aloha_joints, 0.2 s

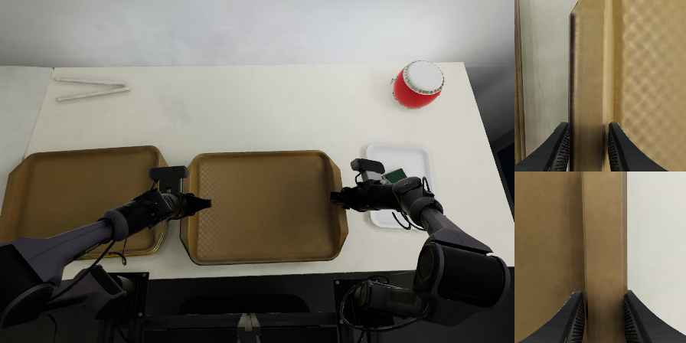R joints -20 89 -32 49 41 -51, 248 -249 92, 22 42 -88, 7 -91 -42, 25. L joints -43 80 -33 19 31 -60, 219 162 95, 33 -8 -94, 8 -99 11, 27. Camera -12 -13 942, 36 -1 -93, 3 -100 2
[-0.751, 1.405, -0.585, 0.329, 0.535, -1.047, 0.27, -0.342, 1.550, -0.558, 0.859, 0.724, -0.896, 0.26]

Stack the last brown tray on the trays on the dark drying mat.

[-0.672, 1.312, -0.583, 0.258, 0.613, -0.897, 0.00, -0.236, 1.472, -0.574, 0.809, 0.718, -0.728, 0.00]
